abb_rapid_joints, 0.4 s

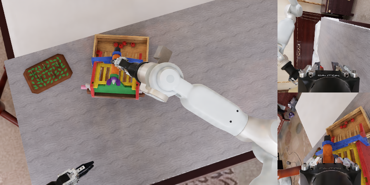R joints 7 55 -30 89 148 -3 60, 675 -32 292, 59 41 -70, -39 -61 -69, 27. L joints -48 -3 111 -117 35 -30 -24, 365 124 251, 36 -91 -22, -14 18 -97, 35. Camera 164 15 1458, 32 -8 -95, -25 -97 0
T_ROB_R: MoveAbsJ [7.3,55.4,-30.3,88.7,148.3,-2.9,59.8], vmax, fine, tool0;
T_ROB_R: g_MoveTo 27.0;
T_ROB_L: MoveAbsJ [-48.2,-3.3,111.2,-116.7,34.7,-29.7,-23.8], vmax, fine, tool0;
T_ROB_L: g_MoveTo 35.4;

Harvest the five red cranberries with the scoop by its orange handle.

T_ROB_R: MoveAbsJ [6.4,54.7,-27.9,94.6,146.9,-3.6,61.4], vmax, fine, tool0;
T_ROB_R: g_MoveTo 0.0;
T_ROB_L: g_MoveTo 35.5;
